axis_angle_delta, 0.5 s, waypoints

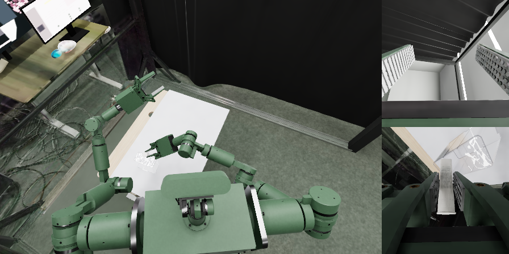R 428 226 173, 14 69 -71, -85 -29 -45, 21. L 625 116 531, 43 -86 27, 13 36 92, 84. Camera -113 14 1265, 54 -3 -84, -8 -100 -2

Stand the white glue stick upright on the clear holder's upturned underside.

right position: -0.3 0.6 -0.6; rotation: 0.27 0.66 -0.70 15.2; gripper: 1.0
left position: 0.0 0.0 0.0; gripper: 8.5
